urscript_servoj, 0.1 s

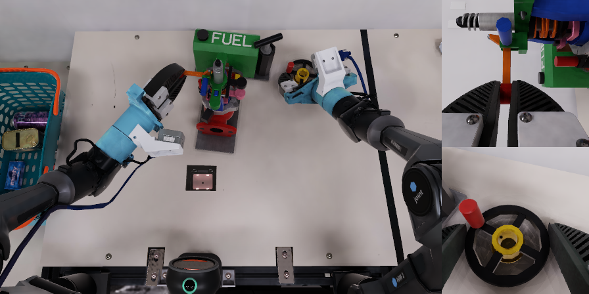R joints 2 115 -55 -33 -21 22, 499 -215 27, 77 24 -60, 31 -95 2, 81. L joints -19 100 -33 21 -64 81, 406 71 186, 80 -60 0, 0 1 -100, 11. Camera 106 -15 709, 28 1 -96, 0 -100 -1
servoj([0.0281, 2.0071, -0.9573, -0.5842, -0.3739, 0.3851]) # right
rq_move(34) # right
servoj([-0.3396, 1.7496, -0.5726, 0.3605, -1.1129, 1.4170]) # left
rq_move(226) # left

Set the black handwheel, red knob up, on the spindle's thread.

servoj([0.0303, 2.0004, -0.9525, -0.5844, -0.3716, 0.3881]) # right
rq_move(147) # right
rq_move(255) # left
